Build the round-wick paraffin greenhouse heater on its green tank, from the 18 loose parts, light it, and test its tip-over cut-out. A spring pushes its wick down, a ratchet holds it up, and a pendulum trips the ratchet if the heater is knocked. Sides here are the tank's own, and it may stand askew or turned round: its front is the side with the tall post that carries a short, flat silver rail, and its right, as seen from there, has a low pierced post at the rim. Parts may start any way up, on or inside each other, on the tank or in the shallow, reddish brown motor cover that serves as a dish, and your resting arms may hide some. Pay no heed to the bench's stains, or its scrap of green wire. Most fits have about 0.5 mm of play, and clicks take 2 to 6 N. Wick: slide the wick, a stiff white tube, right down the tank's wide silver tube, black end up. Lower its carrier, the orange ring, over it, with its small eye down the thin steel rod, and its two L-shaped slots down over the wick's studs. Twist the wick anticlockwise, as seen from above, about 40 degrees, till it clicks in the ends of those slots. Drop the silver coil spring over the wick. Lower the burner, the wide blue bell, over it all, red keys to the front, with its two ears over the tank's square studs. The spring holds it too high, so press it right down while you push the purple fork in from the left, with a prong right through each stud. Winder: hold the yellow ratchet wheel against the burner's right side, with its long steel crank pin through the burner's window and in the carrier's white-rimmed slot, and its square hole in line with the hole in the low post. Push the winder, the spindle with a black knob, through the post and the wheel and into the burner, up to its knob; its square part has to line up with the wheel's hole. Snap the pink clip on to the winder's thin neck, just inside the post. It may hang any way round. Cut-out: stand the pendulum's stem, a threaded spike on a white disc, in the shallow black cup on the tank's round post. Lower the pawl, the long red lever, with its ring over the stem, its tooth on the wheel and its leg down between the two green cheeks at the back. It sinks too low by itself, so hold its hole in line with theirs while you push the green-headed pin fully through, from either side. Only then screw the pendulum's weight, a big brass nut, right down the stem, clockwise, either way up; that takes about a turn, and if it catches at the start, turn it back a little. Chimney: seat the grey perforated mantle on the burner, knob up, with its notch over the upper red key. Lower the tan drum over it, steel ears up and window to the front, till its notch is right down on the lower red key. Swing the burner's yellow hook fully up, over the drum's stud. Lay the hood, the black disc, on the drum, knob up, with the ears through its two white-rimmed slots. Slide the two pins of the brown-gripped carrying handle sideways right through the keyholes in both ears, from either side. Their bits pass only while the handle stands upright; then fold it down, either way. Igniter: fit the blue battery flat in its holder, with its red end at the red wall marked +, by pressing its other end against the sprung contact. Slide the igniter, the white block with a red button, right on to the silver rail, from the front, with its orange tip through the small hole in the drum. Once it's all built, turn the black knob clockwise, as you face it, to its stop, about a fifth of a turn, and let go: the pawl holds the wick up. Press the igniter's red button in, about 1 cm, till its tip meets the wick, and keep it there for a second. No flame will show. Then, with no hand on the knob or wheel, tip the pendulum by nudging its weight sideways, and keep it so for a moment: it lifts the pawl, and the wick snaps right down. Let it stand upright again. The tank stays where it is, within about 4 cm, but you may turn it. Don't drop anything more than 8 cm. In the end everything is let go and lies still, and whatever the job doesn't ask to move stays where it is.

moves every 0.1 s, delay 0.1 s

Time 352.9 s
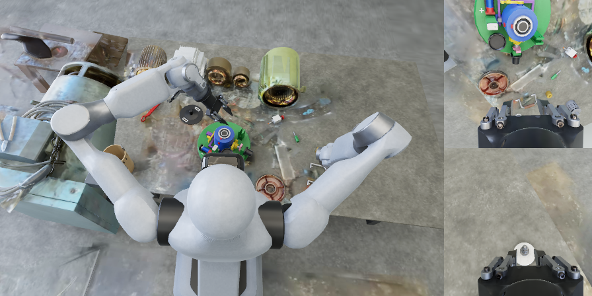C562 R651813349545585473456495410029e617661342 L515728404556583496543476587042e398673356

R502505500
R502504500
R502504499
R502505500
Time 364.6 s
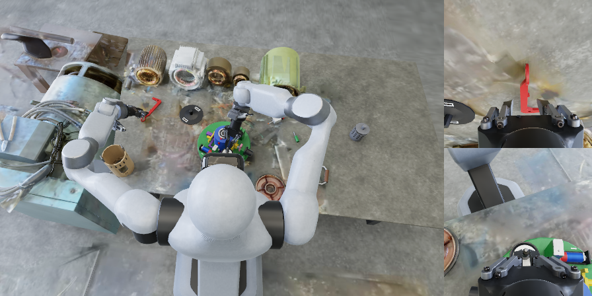C562 R510790397473585455409493541012e582679372 L400810469531577555413501549042e385715346

hold
R500500500500500500518
R500500500500500500518
R500500500500500500515
hold
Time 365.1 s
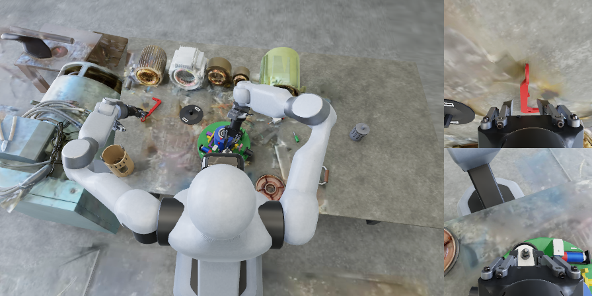C562 R510790397473585455409493541027e582679372 L400810469531577555413501549042e385715346

hold
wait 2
R505482509
R510465518
R506474517
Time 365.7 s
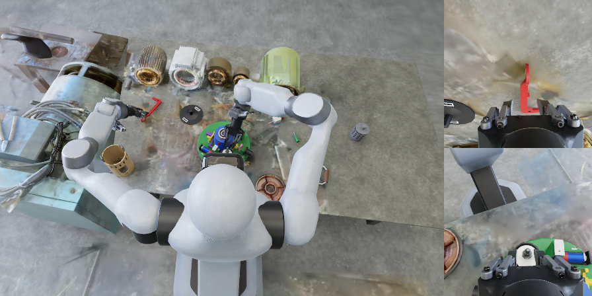C562 R512783400474585454409494540029e583678372 L400810469531577555413501549042e385715346

R501492507
hold
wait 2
L501503501500500500492
L501506501500500500492
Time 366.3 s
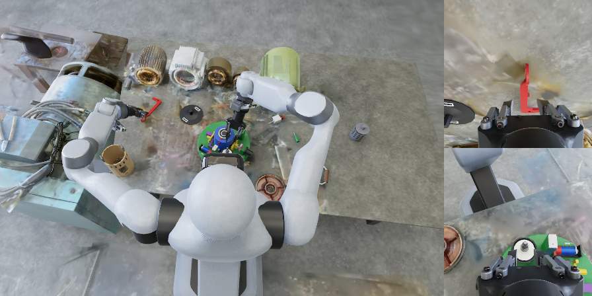C562 R513781402473585455409493541029e583676371 L400810469531577555413501548039e385716346

L501509501500500500495
L501509501
L501509501
L502509501
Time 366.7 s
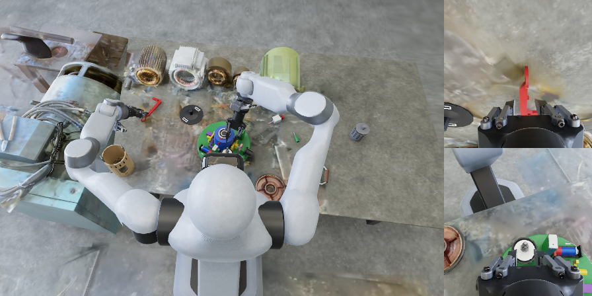C562 R513781402473585455409493541029e583676371 L400812469531577555412500548035e386717347

L502509500
L502508500
L502508502
L503508503
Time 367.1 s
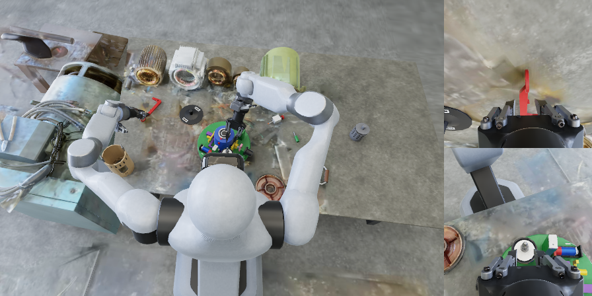C562 R512781402473585455409493541029e583676371 L400815470531577555412500548035e387718348

L504507503
L503507503
L503507503
L503508503
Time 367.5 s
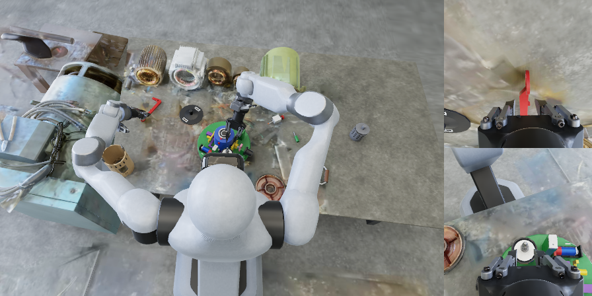C562 R512781402473585455409493541029e583676371 L401818472531577555412500548035e390720350

L503508504
L503507504
L503507503
L502505502
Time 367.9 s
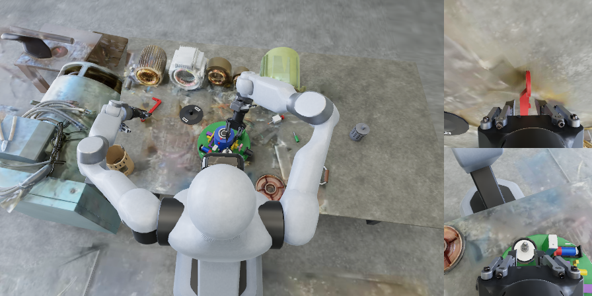C562 R512781402473585455409493541029e583676371 L402820473531577555412500548035e392722352

L502503501500500500465
L501502500500500500465
L501502500500500500478
L501502499500500500485
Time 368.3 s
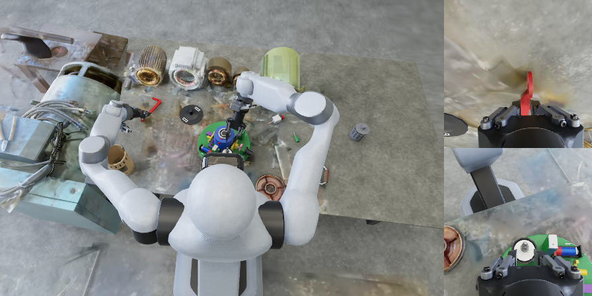C562 R512781402473585455409493541029e583676371 L402821474531577555412500548016e393723353

L501502499500500500485
L502502499500500499485
L501501499
L501502499
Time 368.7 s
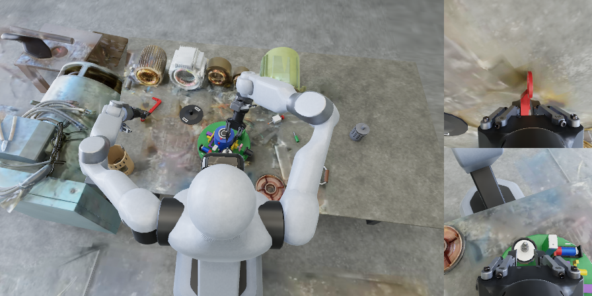C562 R512781402473585455409493541029e583676371 L402821474531577556412500548016e393723353

L501502499
L501502499
L501502499
L501502499
L501502499
L501502499
L501502499
L501501499
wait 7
R500480500
R500460500
R499469504
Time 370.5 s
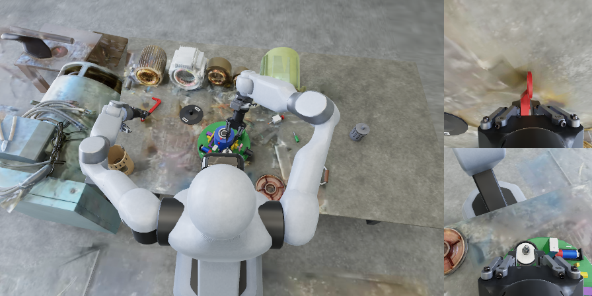C562 R512776401474585454409494540029e583674371 L402821474531577556412500548016e393723353

R500491503
hold
hold
R507504495e505498498
R519512483e517494492
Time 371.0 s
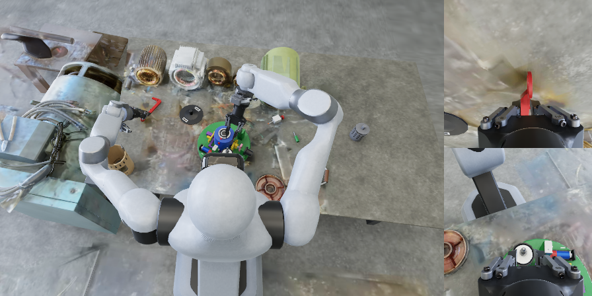C562 R513771401473585454409493541029e587670368 L402821474531577556412501548016e393723353

R532519468501500498500e529489484
R536522454e534488480
R528519450499499501500e531489480
R518512463e520493486
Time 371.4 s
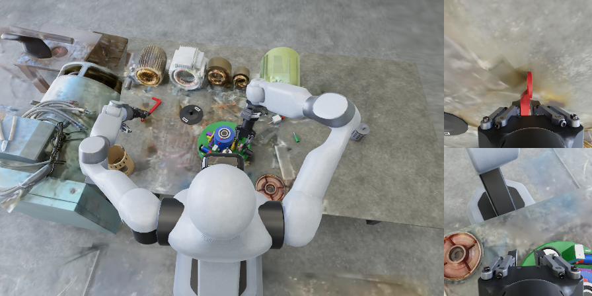C562 R525780385473585455409493541029e595667363 L402821474531577556412501548016e393723353

R508504483e508497494
R501499497
R500499502
hold
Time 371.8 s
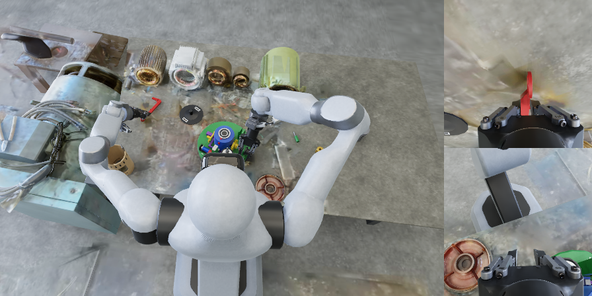C562 R527781381473585454409493540029e599666360 L402821474531577556412501548016e392722352

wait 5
L500483500
L500466500
L498469505
L499484507
L500495504
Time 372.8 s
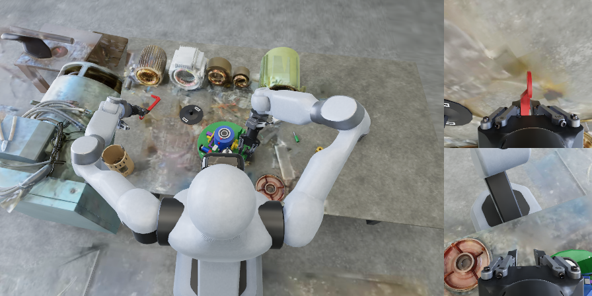C562 R527781381473585455409493540029e599666360 L403813473532578555413502548016e389718350

L498495504
L498495504
L497495505
L496495505
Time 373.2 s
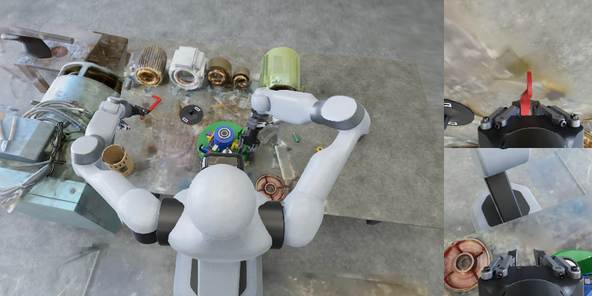C562 R527781381473585455409493540029e599666360 L404814472532578554413502549016e389718350

L496495505
L497495505
L498495505
L499496504
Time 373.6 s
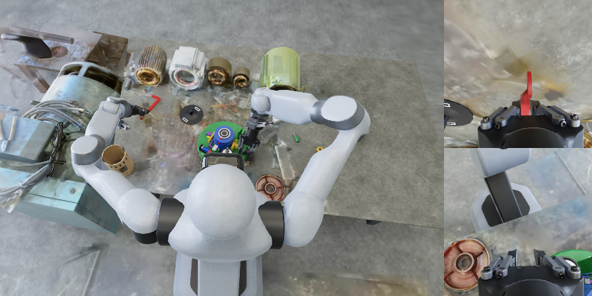C562 R527781381473585455409493540029e599666360 L403813473531578555413501548016e389718350

L499497503
L499497502
L499497502
L499497502
L499497502
L499497502
L499498502
L499498502
L499498502
L499498502
L499498502
hold
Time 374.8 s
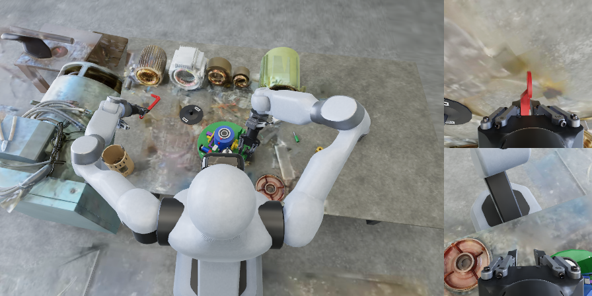C562 R527781381473585455409493540029e599666360 L402813473531577555412501548016e389718350

L503497501e499499500
L509492503501500497490e498497499
L518484504502499494490e497494498
L525477504502497491490e494491496
